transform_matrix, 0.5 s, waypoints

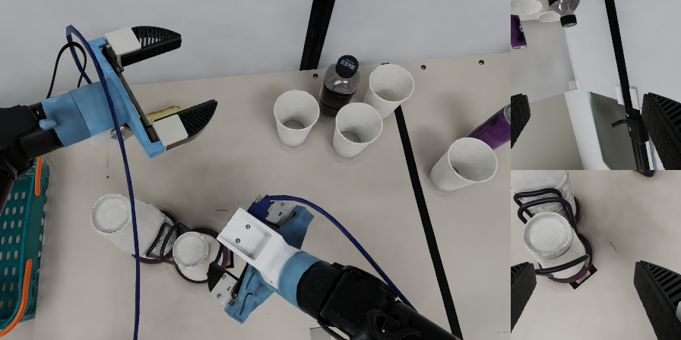R 238 -17 173, 41 48 -78, 75 -67 -2, 85. L 457 20 300, 44 -86 -25, 89 40 21, 95. Camera 166 -40 720, 32 -3 -95, -11 -99 -1
right matrix: 0.525 0.745 0.411 0.238 0.573 -0.666 0.477 -0.017 0.630 -0.015 -0.776 0.173; gripper: 0.085
left matrix: 0.080 0.893 0.443 0.457 0.315 0.399 -0.861 0.020 -0.946 0.208 -0.249 0.300; gripper: 0.095

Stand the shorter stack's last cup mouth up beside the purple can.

right matrix: 0.423 0.842 0.336 0.217 0.660 -0.540 0.522 0.025 0.621 0.001 -0.784 0.172; gripper: 0.086
left matrix: 0.083 0.892 0.444 0.457 0.312 0.400 -0.861 0.020 -0.946 0.210 -0.246 0.303
